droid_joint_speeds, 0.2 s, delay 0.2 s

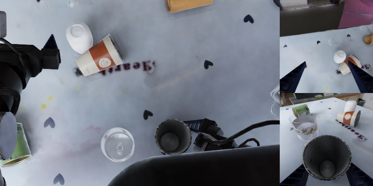R joints -1 -59 56 -114 -14 -3 -81, 226 -61 68, 45 78 -42, 87 -50 0, 71. L joints -9 9 8 -137 15 84 92, 440 218 239, 80 -13 -58, -16 -99 0, 103. Camera 139 21 889, 24 -3 -97, -11 -99 0

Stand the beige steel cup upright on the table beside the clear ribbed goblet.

[-0.04, 0.05, 0.04, 0.11, 0.01, -0.06, 0.00, 0.70, 0.00, 0.00, 0.00, 0.00, 0.00, 0.00, 0.00, 0.00]
